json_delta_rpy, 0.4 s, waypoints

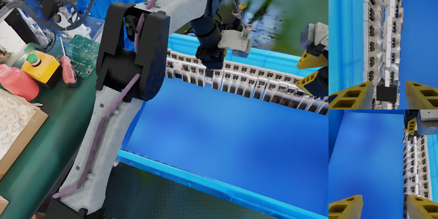R 419 -116 258, -1 70 -71, 100 0 -2, 45. L 517 69 142, 6 -33 -94, -100 3 -8, 34. Camera 56 14 745, 40 25 -88, 28 -95 -14

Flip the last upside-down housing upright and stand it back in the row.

{"right": {"position": {"x": -0.1, "y": 0.2, "z": 0.2}, "rotation": {"roll": 0.1, "pitch": 0.0, "yaw": 0.0}}, "left": {"position": {"x": -1.8, "y": 0.5, "z": 14.7}, "rotation": {"roll": 3.4, "pitch": 16.0, "yaw": 45.0}}}
